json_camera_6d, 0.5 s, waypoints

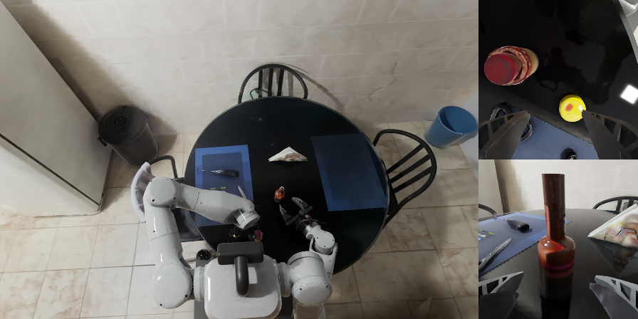R 235 216 1345, -52 -60 61, 84 -48 25, 69. L 22 322 1259, 1 48 88, -84 48 -25, 50. Camera 1356, -2 -48 -88
{"right": {"position": [0.235, 0.216, 1.345], "rotation": [-0.144, -0.638, -0.756, 0.840, -0.483, 0.247], "gripper": 0.069}, "left": {"position": [0.022, 0.322, 1.259], "rotation": [0.541, 0.734, -0.412, -0.841, 0.477, -0.254], "gripper": 0.050}}

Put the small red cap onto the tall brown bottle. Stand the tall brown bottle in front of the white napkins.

{"right": {"position": [0.234, 0.216, 1.345], "rotation": [-0.143, -0.638, -0.757, 0.839, -0.484, 0.249], "gripper": 0.068}, "left": {"position": [0.085, 0.307, 1.205], "rotation": [0.540, 0.732, -0.415, -0.841, 0.480, -0.248], "gripper": 0.050}}
